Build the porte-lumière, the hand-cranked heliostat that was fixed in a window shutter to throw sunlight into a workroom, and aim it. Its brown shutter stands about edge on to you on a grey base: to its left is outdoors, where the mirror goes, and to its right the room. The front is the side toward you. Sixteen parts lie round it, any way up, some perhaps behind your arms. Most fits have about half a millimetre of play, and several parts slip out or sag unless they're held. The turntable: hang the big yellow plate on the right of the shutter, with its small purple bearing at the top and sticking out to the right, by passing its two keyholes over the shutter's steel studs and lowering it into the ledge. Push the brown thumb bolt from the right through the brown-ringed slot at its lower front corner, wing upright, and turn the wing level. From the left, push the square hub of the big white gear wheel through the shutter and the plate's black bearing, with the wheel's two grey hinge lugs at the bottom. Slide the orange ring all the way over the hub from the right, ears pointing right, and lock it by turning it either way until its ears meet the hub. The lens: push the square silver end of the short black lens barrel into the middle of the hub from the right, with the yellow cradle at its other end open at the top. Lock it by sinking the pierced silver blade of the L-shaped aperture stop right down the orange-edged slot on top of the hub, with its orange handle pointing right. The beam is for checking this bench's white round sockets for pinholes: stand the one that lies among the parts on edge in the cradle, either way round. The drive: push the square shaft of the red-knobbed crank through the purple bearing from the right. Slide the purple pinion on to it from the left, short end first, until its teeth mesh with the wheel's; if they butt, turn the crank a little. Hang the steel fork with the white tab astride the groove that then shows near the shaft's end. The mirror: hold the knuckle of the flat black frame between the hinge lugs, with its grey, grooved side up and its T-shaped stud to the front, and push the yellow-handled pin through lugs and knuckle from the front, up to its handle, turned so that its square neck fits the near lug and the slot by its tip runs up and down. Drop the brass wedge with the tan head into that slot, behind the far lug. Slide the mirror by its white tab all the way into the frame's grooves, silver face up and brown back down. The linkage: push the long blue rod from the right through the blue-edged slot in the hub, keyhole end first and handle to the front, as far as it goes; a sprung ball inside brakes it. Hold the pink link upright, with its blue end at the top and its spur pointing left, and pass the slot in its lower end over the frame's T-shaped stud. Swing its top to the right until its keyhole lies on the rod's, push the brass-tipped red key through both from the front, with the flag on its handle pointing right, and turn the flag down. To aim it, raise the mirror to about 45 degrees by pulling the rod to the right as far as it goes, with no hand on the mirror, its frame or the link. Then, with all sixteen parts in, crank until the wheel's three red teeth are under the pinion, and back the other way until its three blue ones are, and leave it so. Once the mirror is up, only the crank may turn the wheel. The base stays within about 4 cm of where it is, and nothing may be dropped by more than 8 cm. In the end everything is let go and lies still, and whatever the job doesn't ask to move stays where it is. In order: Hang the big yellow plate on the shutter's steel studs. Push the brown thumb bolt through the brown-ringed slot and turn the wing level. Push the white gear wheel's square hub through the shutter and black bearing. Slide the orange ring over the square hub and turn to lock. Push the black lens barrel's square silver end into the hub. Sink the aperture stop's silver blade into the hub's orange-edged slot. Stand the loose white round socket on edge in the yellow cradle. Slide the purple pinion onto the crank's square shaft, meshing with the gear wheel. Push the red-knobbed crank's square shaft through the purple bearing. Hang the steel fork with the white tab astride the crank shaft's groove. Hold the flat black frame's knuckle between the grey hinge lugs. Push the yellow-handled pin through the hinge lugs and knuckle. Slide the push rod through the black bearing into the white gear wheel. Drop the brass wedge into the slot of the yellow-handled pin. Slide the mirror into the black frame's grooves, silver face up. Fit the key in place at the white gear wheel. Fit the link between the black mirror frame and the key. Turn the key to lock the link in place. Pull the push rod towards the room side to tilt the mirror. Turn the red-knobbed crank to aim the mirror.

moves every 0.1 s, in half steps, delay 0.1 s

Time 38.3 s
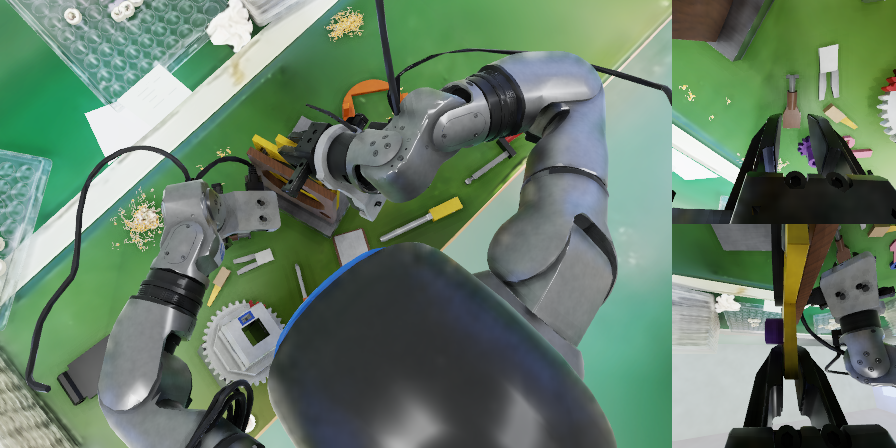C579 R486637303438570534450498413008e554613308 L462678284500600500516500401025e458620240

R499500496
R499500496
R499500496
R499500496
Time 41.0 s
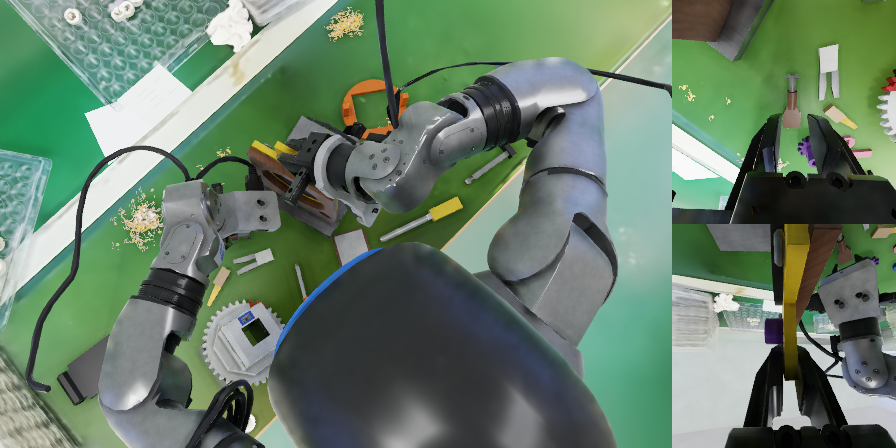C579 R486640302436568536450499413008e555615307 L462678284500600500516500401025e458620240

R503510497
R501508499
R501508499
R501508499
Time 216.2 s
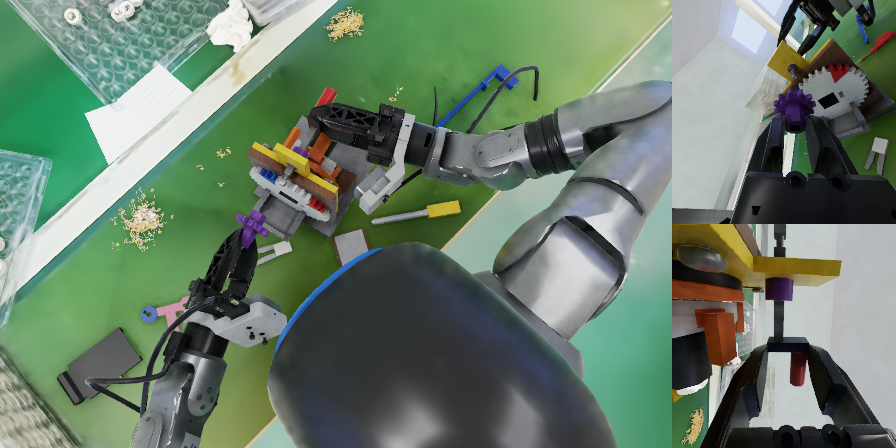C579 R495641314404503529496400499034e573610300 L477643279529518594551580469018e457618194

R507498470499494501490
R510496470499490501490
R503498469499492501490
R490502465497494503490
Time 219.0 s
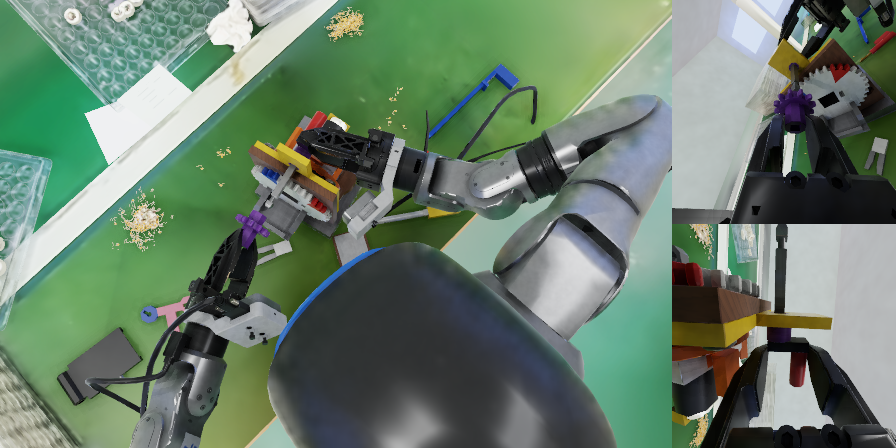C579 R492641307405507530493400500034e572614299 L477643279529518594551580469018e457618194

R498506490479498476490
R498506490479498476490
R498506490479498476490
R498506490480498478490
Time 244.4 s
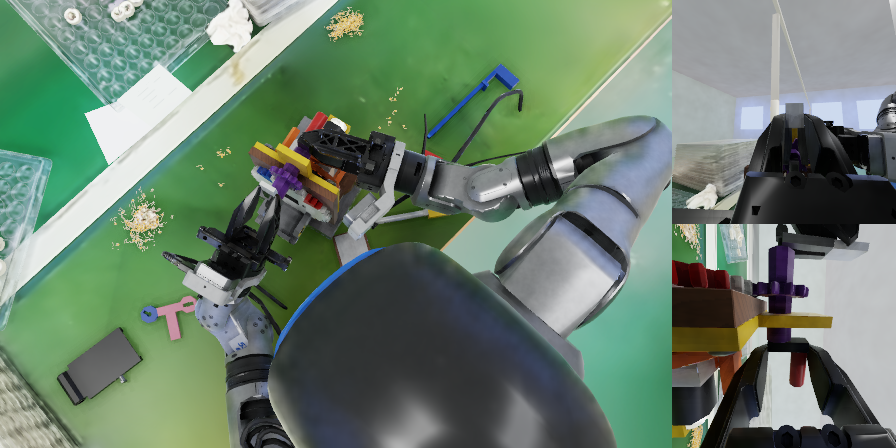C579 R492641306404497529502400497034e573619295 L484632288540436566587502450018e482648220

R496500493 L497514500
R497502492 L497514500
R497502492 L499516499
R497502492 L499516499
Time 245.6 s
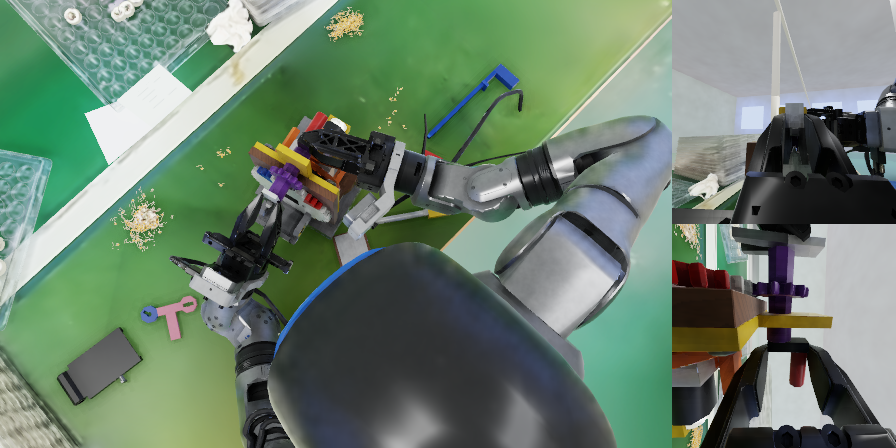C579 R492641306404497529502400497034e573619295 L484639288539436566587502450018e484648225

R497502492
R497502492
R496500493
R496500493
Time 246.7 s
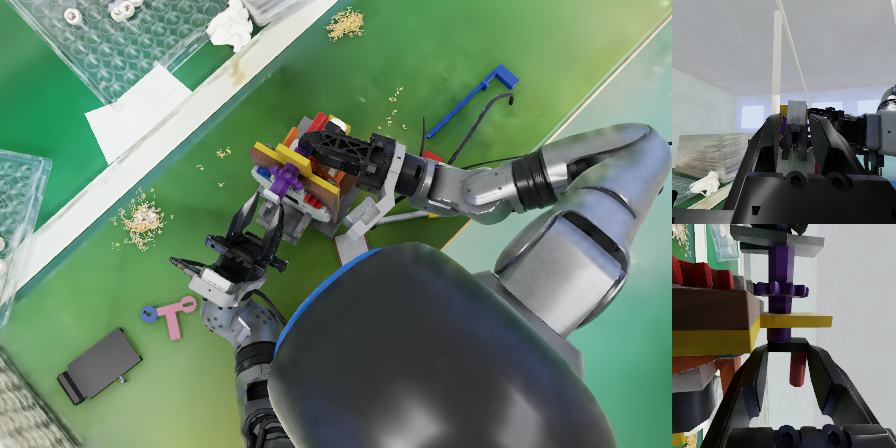C579 R492641306405489529510401493034e573621294 L484640288539436566587501450026e484648225

R496498496504496504510 L480488472
R496500496501496501507 L476488462500500500500
R501500507 L474488463499500501500
R520504503 L470506471486502509500
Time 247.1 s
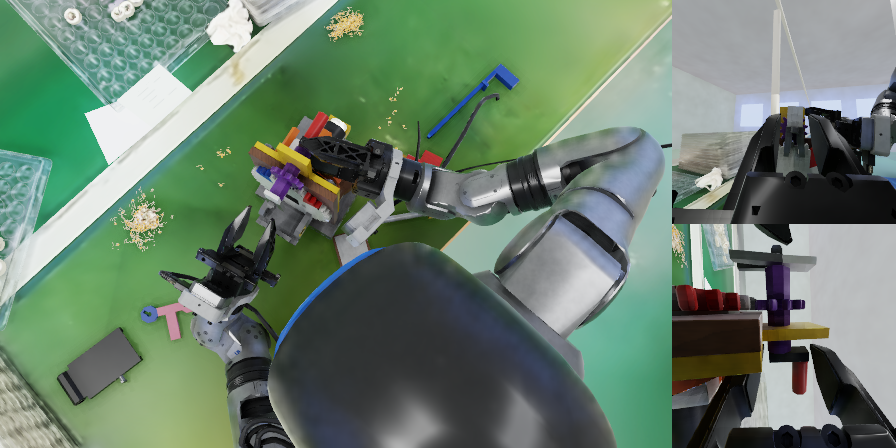C579 R491641304404485525513401494043e572622294 L481640283540438567586501450026e482648220

R537506497 L464524476475504517500
R544506493 L463534481468506522540
R541502490 L467536482465508524540
R541496495506490494500 L469532483465508524530
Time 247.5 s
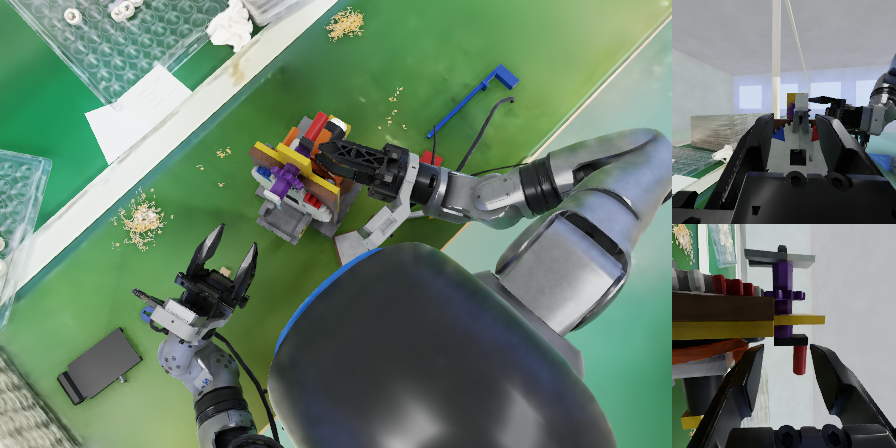C579 R497643303405486526512401493043e575620293 L474645278547454575585501448050e476645212

R541492501508482486500 L470530485465508527511
R537492491505472480500 L472526483466508529500
R531494483500470480500 L472524483468508530500
R524502467497468477527 L472522483468508530500
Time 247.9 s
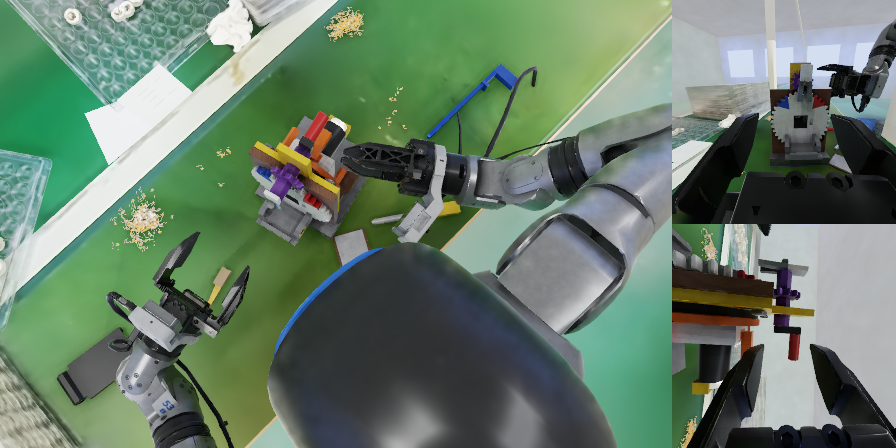C579 R504643302401496513503401489043e578610295 L468651275556480580582502443070e468640207

R519512457494466477527 L470520485468508530500
R511528440490466479515 L472518483469508529500
R508540429489466480500 L472516483471508527500
R507538445491476483500 L479510487480506520500
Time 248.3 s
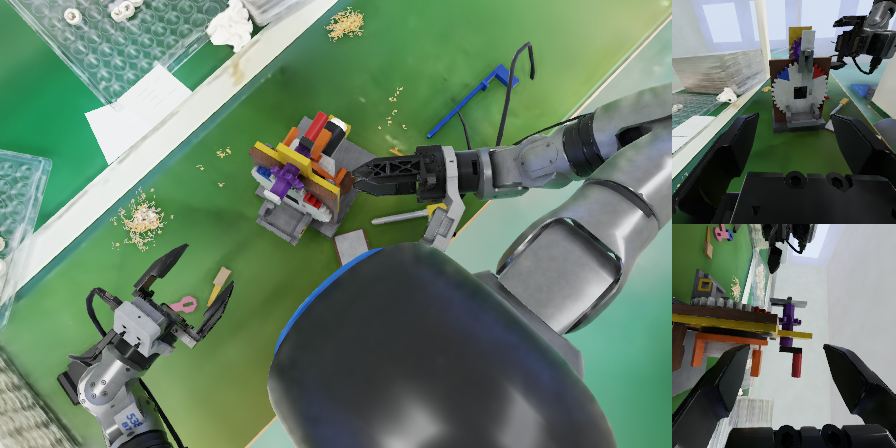C579 R507644293401508492493400493070e577604297 L464655271562507578578504438070e463634204

R498538448494482489500 L477510489483504520500
R487540442493484493500 L477508489483502520500
R481542439493484496500 L473508488480504523500
R475538439496486499500 L474508486480504523500
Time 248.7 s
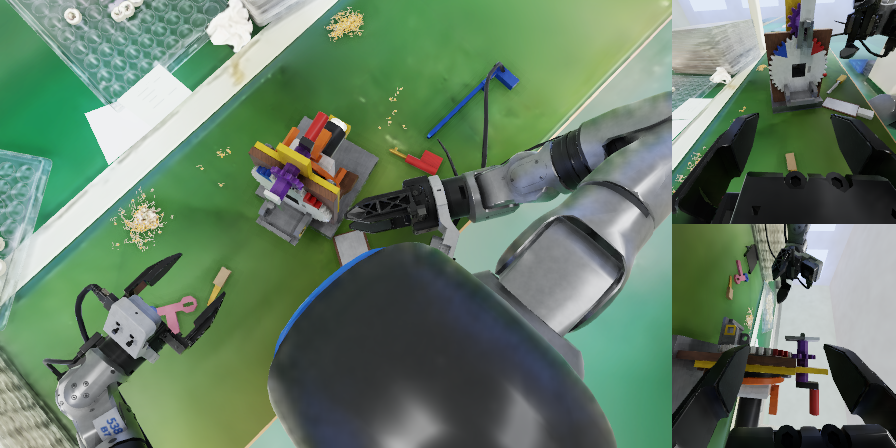C579 R505650282403511478489401498070e577610296 L461659268563525574575504434070e460630203

R470532437496486501500 L473510488480504523500
R463528435496488501500 L473510485480502523500
R478522462499492499500 L479502493487500516500
R476516462499494501500 L477502492487500516500
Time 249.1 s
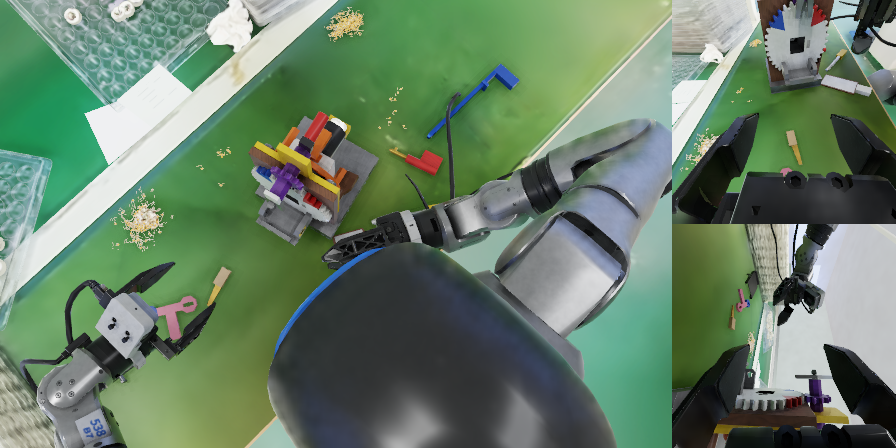C579 R498654271405507469492400501070e573620294 L457662266561541567573504431070e457626202

R466512452499492504500 L473504490486502520500
R453508440497492509500 L467506485482502524500
R474510461500494503500 L476502490489502517500
R491508483 L472506486485502519500
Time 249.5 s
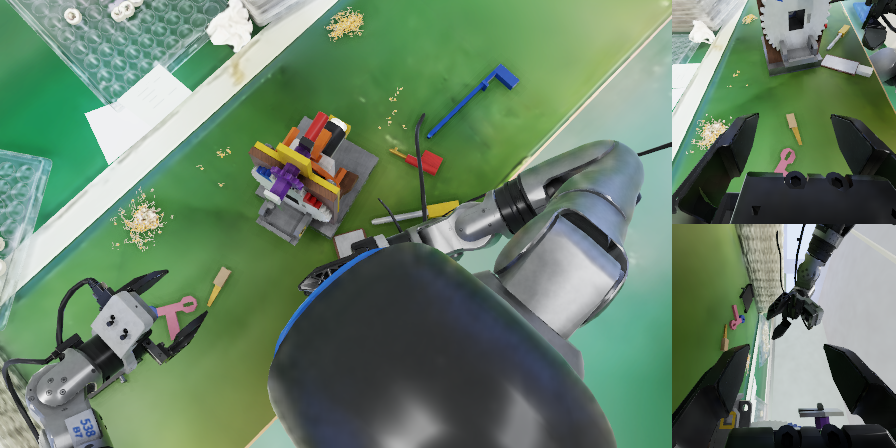C579 R491655262406502465497400503070e569628292 L455664263558554561571504429070e456624202

R503508497 L462510479478502526500
L453516471471502533500
L452518469469504534500
L452518469469504534500
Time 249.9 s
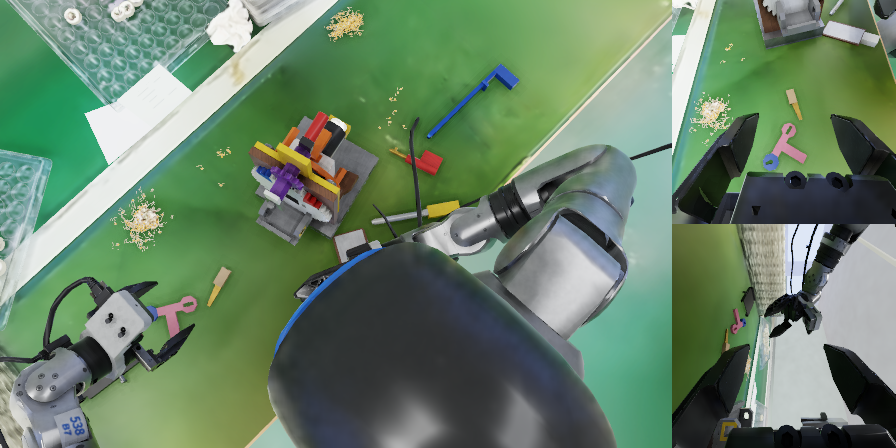C579 R490656261407503464496400502070e568629291 L450667259551570550568503427070e454620202

L449516467468502536500
L447514465468502536500
L446514467468502536500
L445512468468502536500
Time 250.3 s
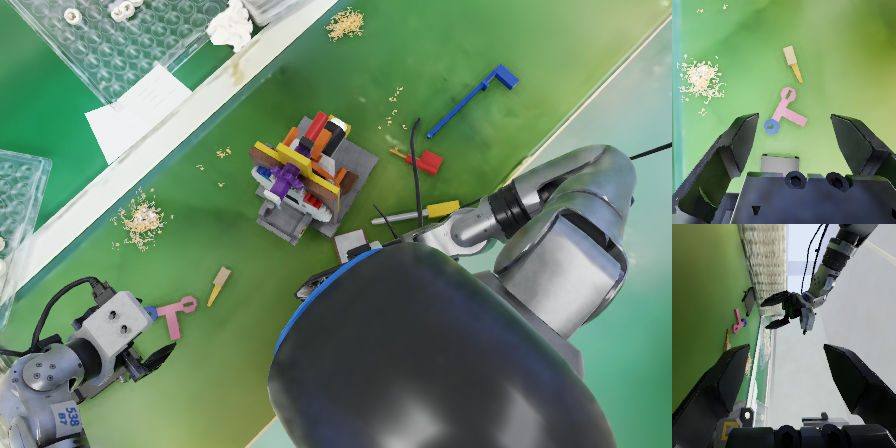C579 R490656261407503464496400502070e568629291 L443671253537587533565500424070e453617203

L443510467468502536500
L442508468469502537500
L443506472472502534500
L457500483480502526500
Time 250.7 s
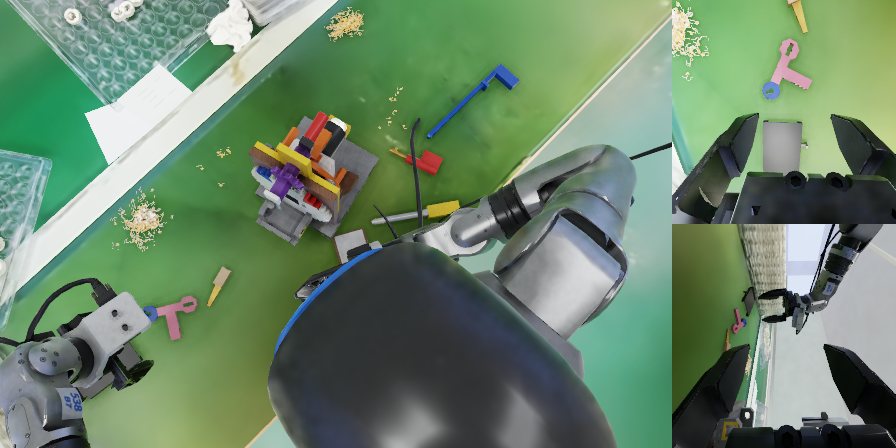C579 R490656261407503464496400502070e568629291 L435674247520597513563498422070e452616205

L462496488486502523500
L463494489486500523500
L465494493487502521500
L467492496490502518500
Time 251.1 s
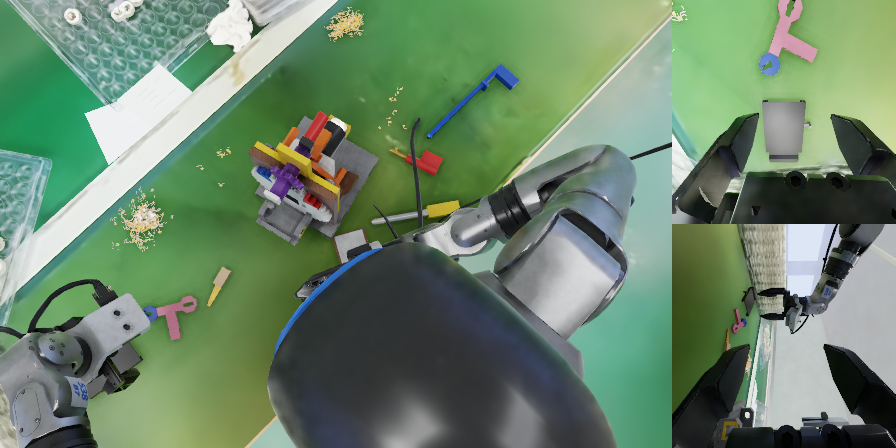C579 R490656261407503464496400502070e568629291 L430676244508600502561496421070e451616207

L473496496494500514500
L477502497497498511500
L479504502499498510500
L480504500500498508500
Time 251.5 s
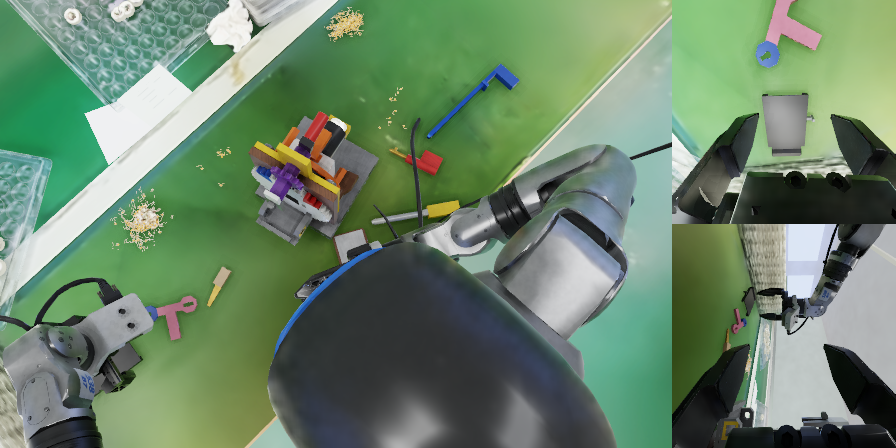C579 R490656261407503464496400502070e568629291 L429677244503600496559495419070e451616209

L480498500501496507500
L483492503503496506500
L486492503501496504500
L486490503
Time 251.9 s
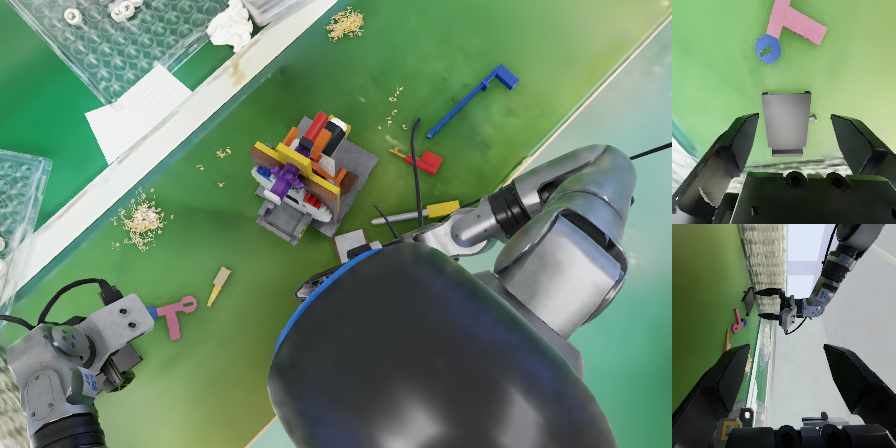C579 R490656261407503464496400502070e568629291 L428679243502600495560495420070e451617209

L486490503
L486488503503498506500
L486490503504498504500
L492492503
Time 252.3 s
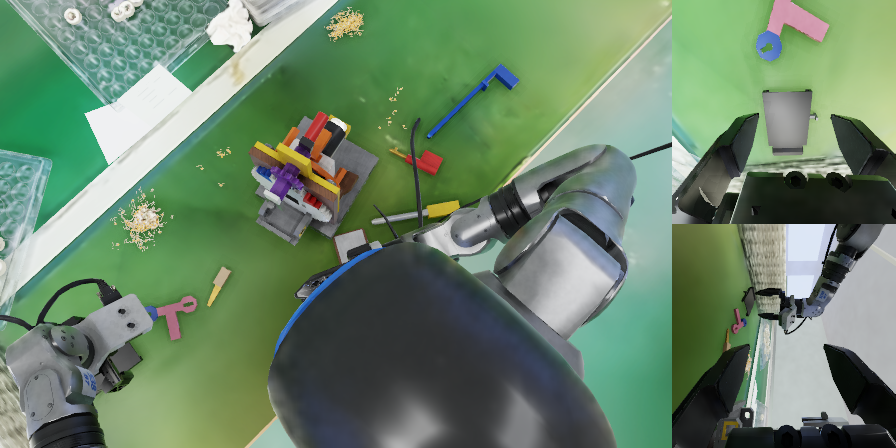C579 R490656261407503464496400502070e568629291 L427678243501600495560496420070e451617209

L494494503
L499496501
hold
hold
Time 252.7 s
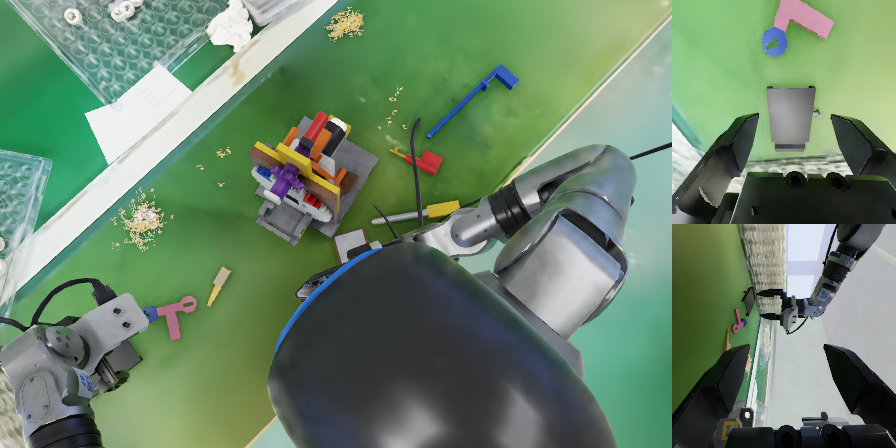C579 R490656261407503464496400502070e568629291 L426677243500600496561497421070e451617209

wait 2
L500512500
L497524500499498501500
L496532499
L494536492496498504500
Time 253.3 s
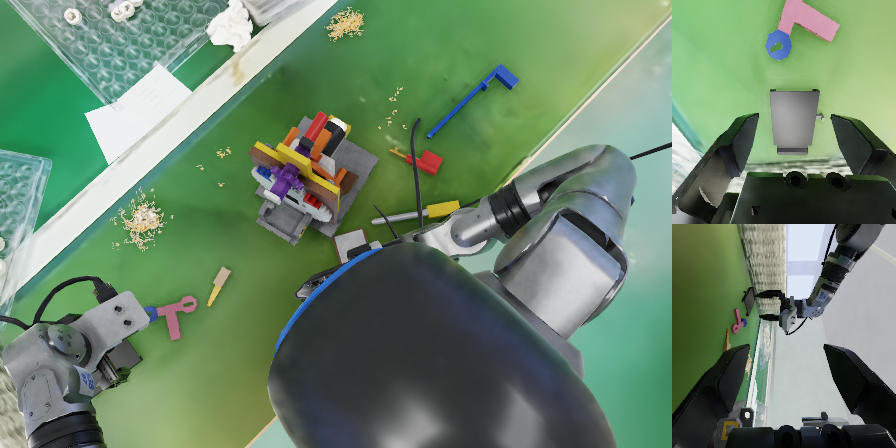C579 R490656261407503464496400502070e568629291 L426679245499600498561499421070e451618210

L496536490
L497536492
L499530493
L500526492
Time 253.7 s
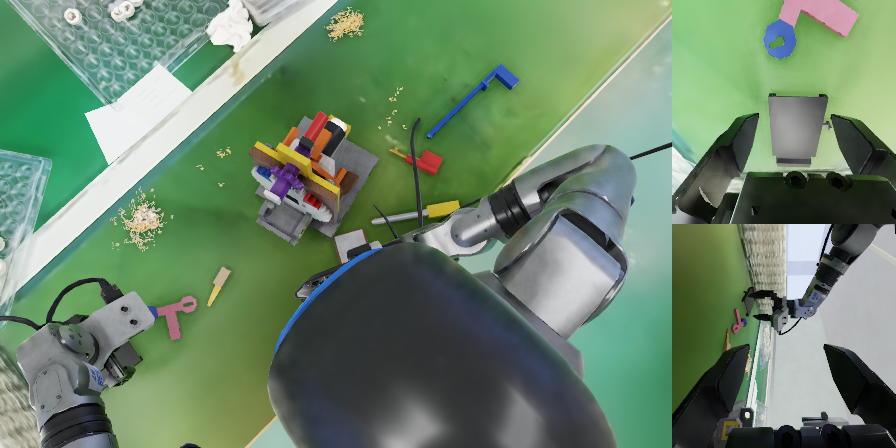C579 R490656261407503464496400502070e568629291 L425685244498600497562499421070e452620212

L500520492
L500516492
L501510493
L503508494
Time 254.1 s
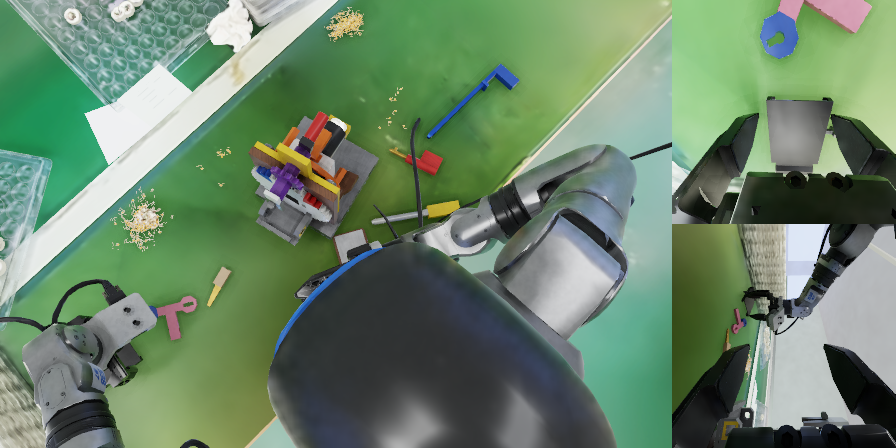C579 R490656261407503464496400502070e568629291 L425687244498600497562499422070e452621213

L503506494497502500460
L503506494497502500460
L503506494497502500460
L503506494497502500460
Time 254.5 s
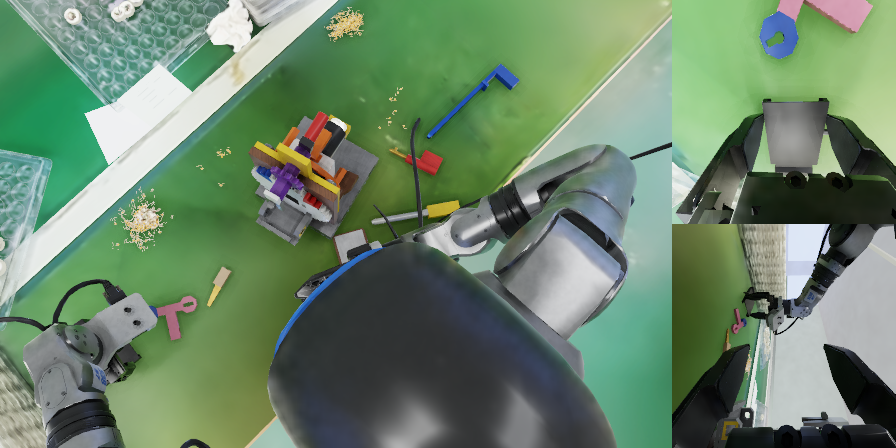C579 R490656261407503464496400502070e568629291 L425687244498600497562499421058e452622213

L503506494497500500460
L503506494
L503506494
L503494494
L503482494
L506460497
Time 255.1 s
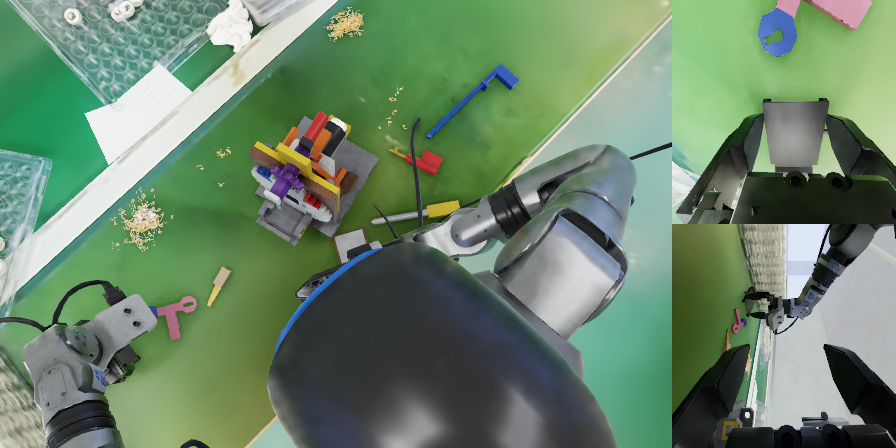C579 R490656261407503464496400502070e568629291 L425687244497600497561499421058e452621212

L504444501
L503456508
L504478513
L504494510
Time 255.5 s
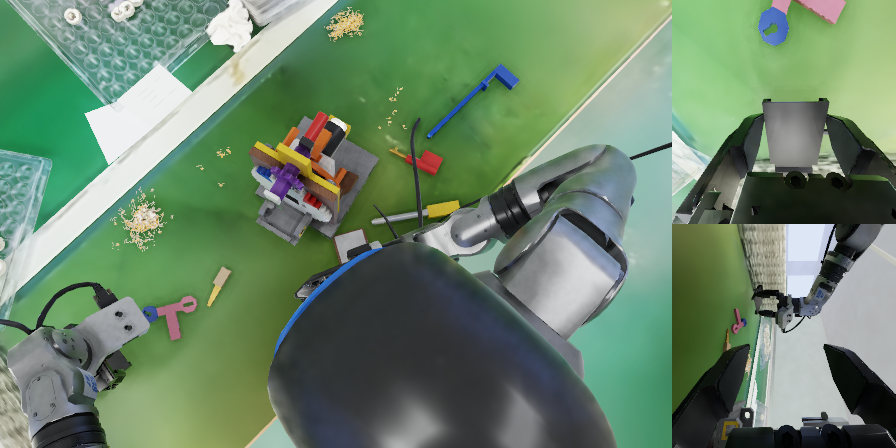C579 R490656261407503464496400502070e568629291 L424680242496600495561498421058e451618209

L503494508
L503494508
L500494508
L499496504
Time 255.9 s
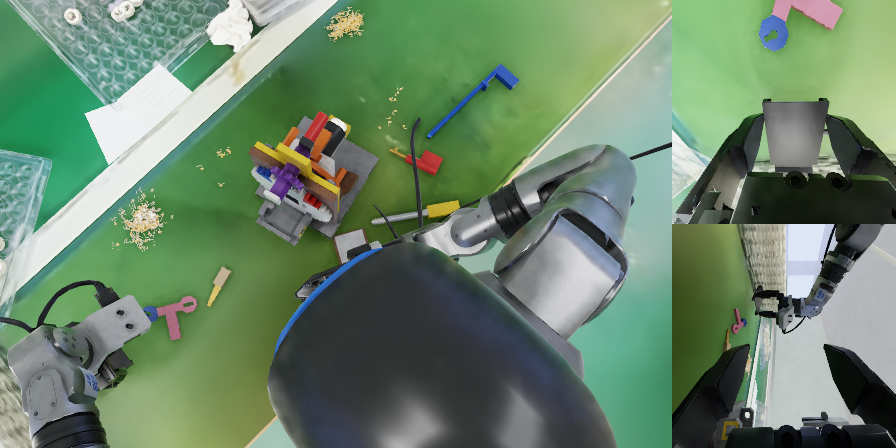C579 R490656261407503464496400502070e568629291 L425680243497600495561498421058e451618210

hold
hold
hold
L517484508500492486490
L534470519497484472490
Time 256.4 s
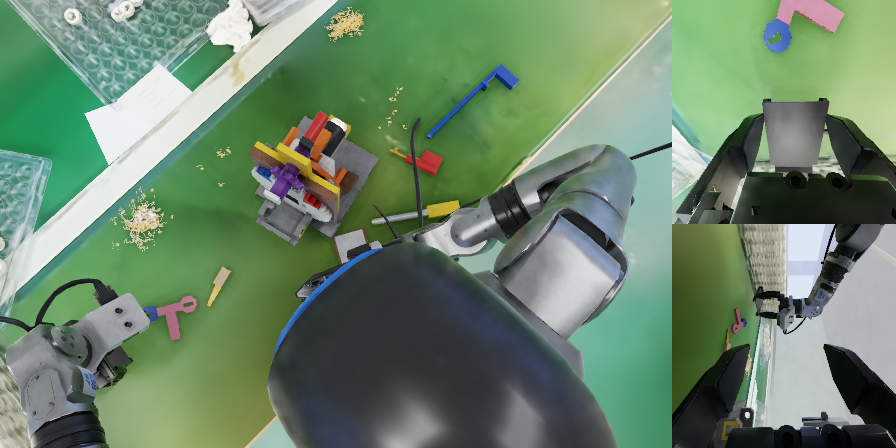C579 R490656261407503464496400502070e568629291 L425679244498600496561498421058e451617210

L545460522495480462490
L550460518494478460490
L551460514494476460490
L551460514494476460490
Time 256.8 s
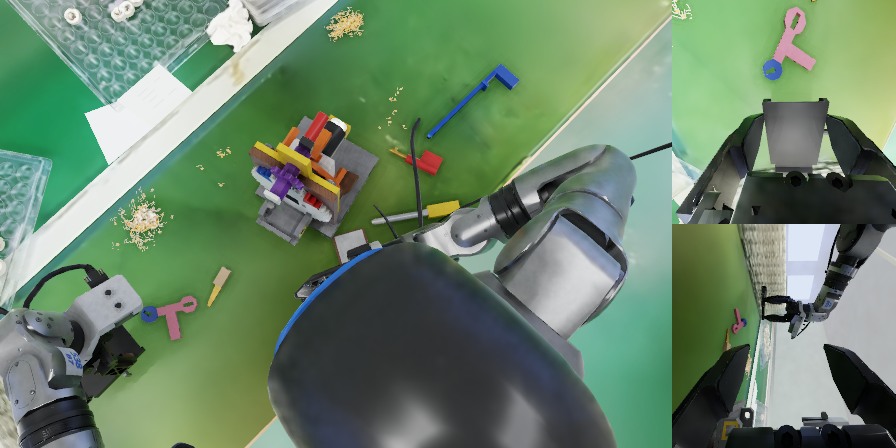C579 R490656261407503464496400502070e568629291 L432672247519598494568482429058e450616213

L551460514494476460490
L550462512494476460490e494478514
L551462514494476460490e492470514
L552466509493476459490
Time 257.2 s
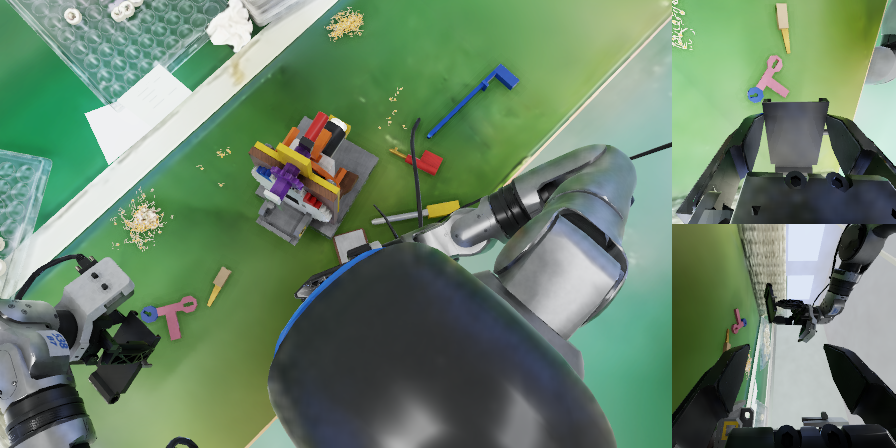C579 R490656261407503464496400502070e568629291 L441664250541591497572465440058e449614216

L554474508493476456490
L551474511494476458490
L548476514494474458490
L548478514493474459490
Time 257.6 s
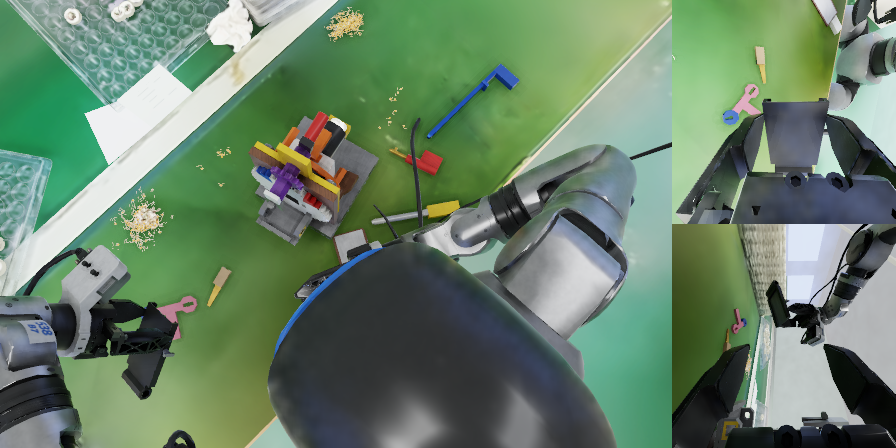C579 R490656261407503464496400502070e568629291 L449659253562578502569447451058e449609219

L545480517494474460490
L547482521495476459490
L543486525495476459490
L541488526497474460490
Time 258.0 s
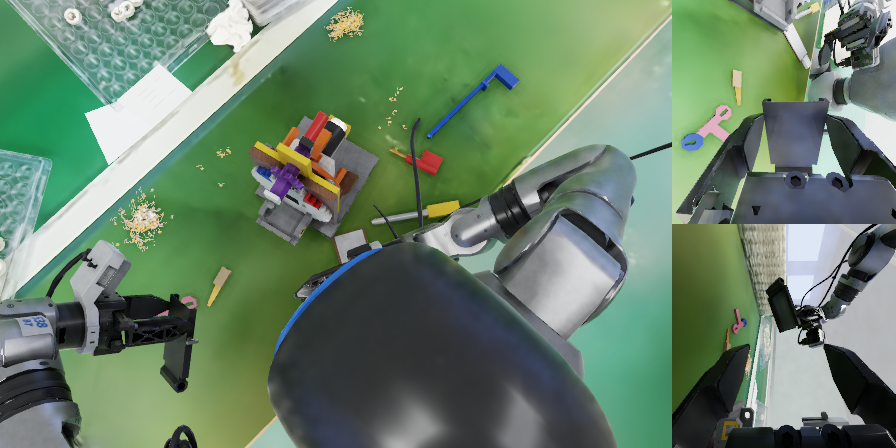C579 R490656261407503464496400502070e568629291 L457655256578561511561430463058e448608221

L540492525495474462490
L538494524495474462490
L538498527494474460490
L537498528495472462490
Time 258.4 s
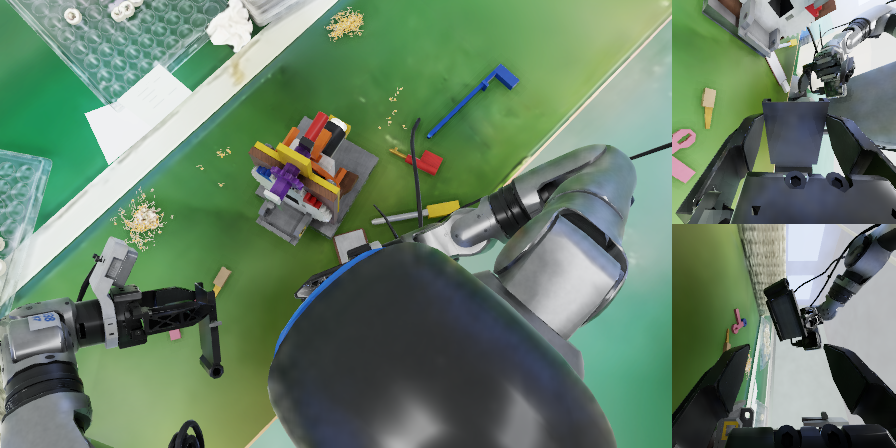C579 R490656261407503464496400502070e568629291 L464654260588542522547416473058e449611222

L536502527493472462490
L536502524491472463490
L536504524491474463490
L534504519491476463490
